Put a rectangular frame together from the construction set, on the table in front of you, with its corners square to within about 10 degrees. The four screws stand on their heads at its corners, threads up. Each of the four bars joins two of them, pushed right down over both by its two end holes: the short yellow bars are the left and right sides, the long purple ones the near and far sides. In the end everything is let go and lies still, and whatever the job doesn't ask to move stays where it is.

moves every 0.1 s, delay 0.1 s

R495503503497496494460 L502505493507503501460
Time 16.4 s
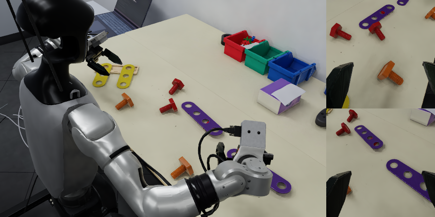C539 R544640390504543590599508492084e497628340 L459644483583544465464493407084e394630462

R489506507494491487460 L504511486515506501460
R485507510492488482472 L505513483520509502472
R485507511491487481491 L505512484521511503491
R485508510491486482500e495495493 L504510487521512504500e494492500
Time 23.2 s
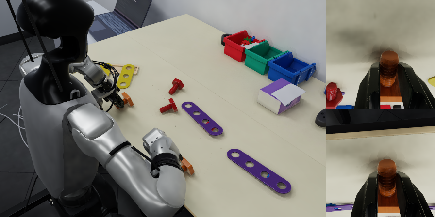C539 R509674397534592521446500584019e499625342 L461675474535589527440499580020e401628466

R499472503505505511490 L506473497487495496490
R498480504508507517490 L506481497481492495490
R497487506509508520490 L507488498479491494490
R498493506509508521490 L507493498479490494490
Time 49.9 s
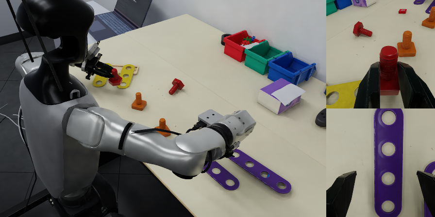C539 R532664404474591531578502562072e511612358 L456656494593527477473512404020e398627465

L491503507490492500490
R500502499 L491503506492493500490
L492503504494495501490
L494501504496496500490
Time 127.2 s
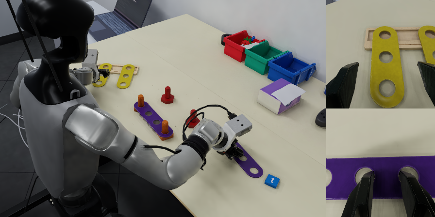C539 R554676419560574530542502409030e504637369 L437665515509543590599501489072e394645448

R488461514500501500500
R479456523500502500500
R471464530
R471473528500501501500
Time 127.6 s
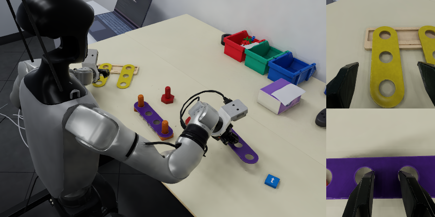C539 R548663426561574529541502409029e504636374 L437665515509543590599501489072e394645448

R473479526499501501500
R473480527
R473482528
R473485528500500501500e497493524
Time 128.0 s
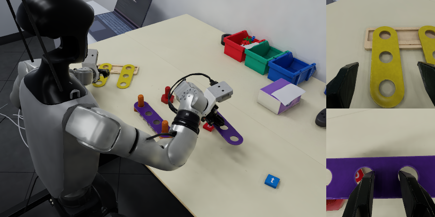C539 R540657434560575527540501408029e504635382 L437665515509543590599501489072e394645448

R474487529e504483518
R473490529499499500500
R472494529
R473499530499497500500
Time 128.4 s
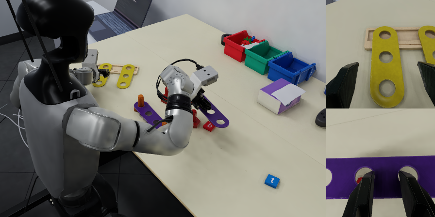C539 R531651445560575529542502409029e504630389 L437665515509543590599501489072e394645448

R475502531500496500500
R476502532501495499500
R482504529502496497500e480505524
R488506525502497496500e480507519
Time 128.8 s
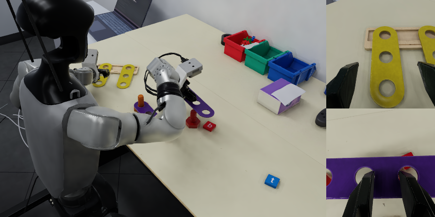C539 R521652455557575532547502412029e501627397 L437665515509543590599501489072e394645448

R493506520501497496500
R497504515501498496500
R496503513501498497500
R497501510501499497500
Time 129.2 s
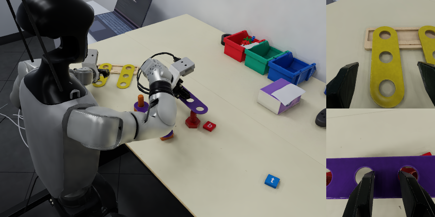C539 R517656462558574535551502414029e496629402 L437665515509543590599501489072e394645448

R497500508
R497500508
R496500508
R496500508e491502506
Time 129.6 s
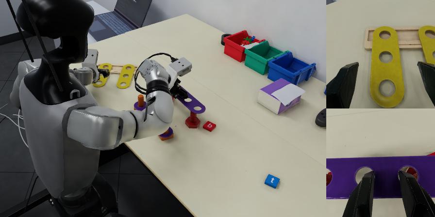C539 R516657464558573536551502414029e494628404 L437665515509543590599501489072e394645448

R496500508501499498500e491502506
R497500508
R500499504
R500498503
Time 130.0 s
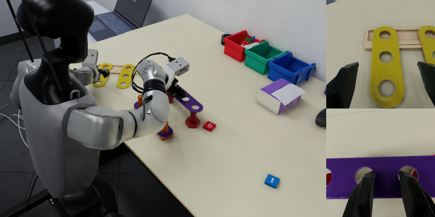C539 R514658466558573536552502414029e492629406 L437665515509543590599501489072e394645448

R499496503
R499496502
R499496503
R499496503
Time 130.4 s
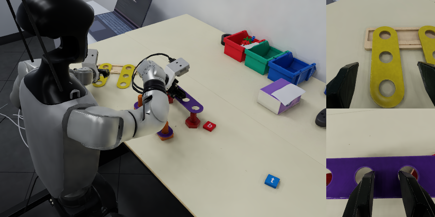C539 R514659466558573536551501414029e492629406 L437665515509543590599501489072e394645448

R499496503
R499496503
R499496503
R499496503
R499496502
R499496503
R499496502
R500496502
R499497502
R499497502
R499497502
R499497502
R499497502
R500497502
R500498501
hold
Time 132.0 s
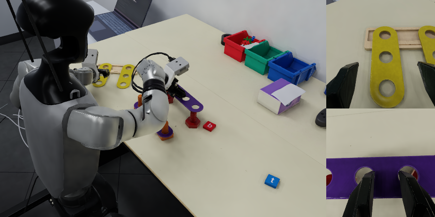C539 R514658467559572536551501414029e491629406 L437665515509543590599501489072e394645448

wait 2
R498502501
R497504501
R496507500
R497509499
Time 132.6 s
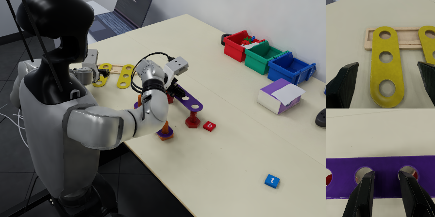C539 R514658467559572537552501414029e491629406 L437665515509543590599501489072e394645448

R499510499
R500507500
R500508500
R500510499
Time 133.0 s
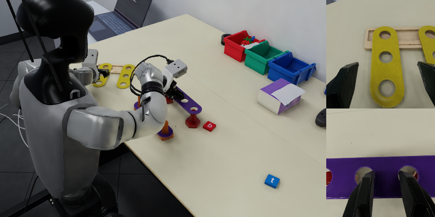C539 R513660467559571537552502414029e491630406 L437665515509543590599501489072e394645448

R500509499
R502508498
R502507499
R500506497
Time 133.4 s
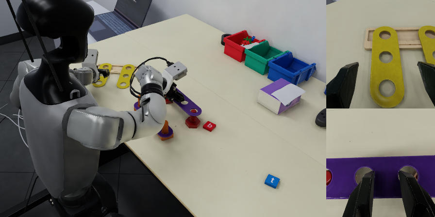C539 R513662467559571537552502415029e490631406 L437665515509543590599501489072e394645448

R499504495
R496503499
R497501502
R502502503
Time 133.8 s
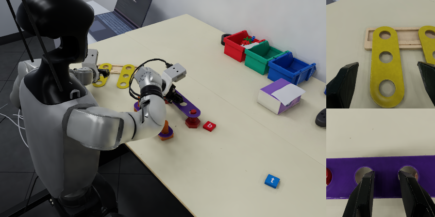C539 R512664467559572537552502415029e490632405 L437665515509543590599501489072e394645448

R504502503
R505502500
R505502496
R500501496
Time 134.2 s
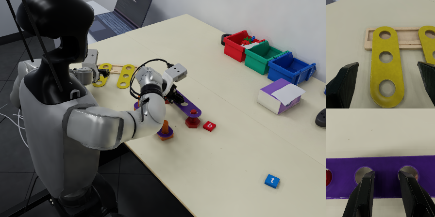C539 R513664468559572537552502414029e490631406 L437665515509543590599501489072e394645448

R497501495
R496502498
R496502502
R500502503
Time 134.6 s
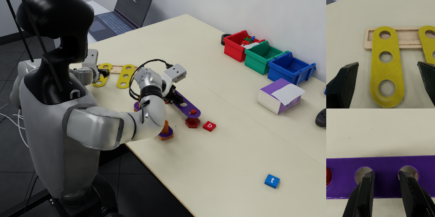C539 R513664467559572538552502415029e490632405 L437665515509543590599501489072e394645448

R503502503
R505502499
R505502496
R500502496
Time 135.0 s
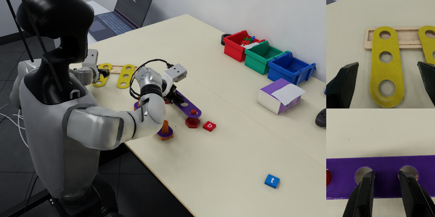C539 R513664468559572537552502414029e489631406 L437665515509543590599501489072e394645448

R497502495
R496502498
R496502501
R500503502
